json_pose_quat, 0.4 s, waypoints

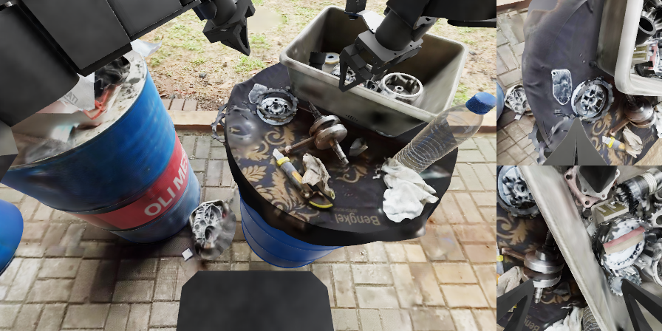R 603 -204 147, 16 10 -98, 54 -84 0, 92. L 711 31 137, 7 -49 -87, -38 -82 43, 0. Base. Camera 219 25 448, 50 0 -87, 0 -100 0
{"right": {"position": [0.603, -0.204, 0.147], "rotation": [0.024, -0.955, -0.282, -0.090], "gripper": 0.092}, "left": {"position": [0.711, 0.031, 0.137], "rotation": [0.242, 0.950, -0.180, 0.081], "gripper": 0.000}, "base": [0.000, 0.000, 0.000]}

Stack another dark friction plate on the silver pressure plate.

{"right": {"position": [0.580, -0.185, 0.156], "rotation": [0.027, -0.970, -0.213, -0.116], "gripper": 0.094}, "left": {"position": [0.713, 0.034, 0.138], "rotation": [0.234, 0.952, -0.181, 0.084]}}
